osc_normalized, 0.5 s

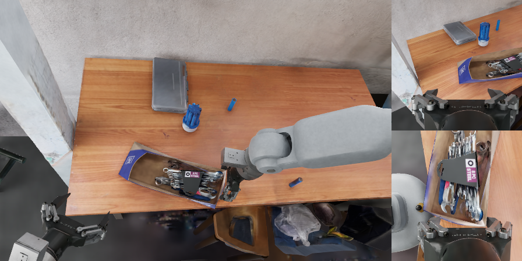R 379 -36 33, 3 16 -99, 99 -17 1, 88. L 307 331 180, 70 -29 -65, -44 -89 -7, 102. Camera 150 196 859, 45 -18 -87, -8 -98 16

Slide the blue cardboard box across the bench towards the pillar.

[-0.167, 0.425, 0.020, 0.005, -0.012, -0.328, -0.68, 0.033, -0.095, -0.009, 0.090, 0.179, -0.449, -1.00]
